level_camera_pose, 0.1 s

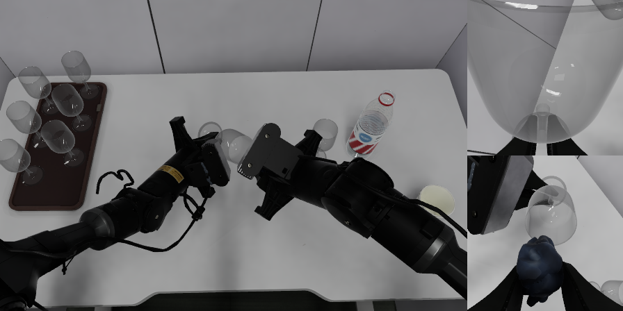R 48 577 286, -40 75 53, 55 -26 79, 28. L -41 666 388, 48 37 79, 32 77 -55, 7. Camera 866, 0 88 47, 100 0 0
R512644322460575553555474579028 L490666347548537579532577445007

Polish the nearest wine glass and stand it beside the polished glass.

R512640319458573554556474579000 L490668346553533578547565440000
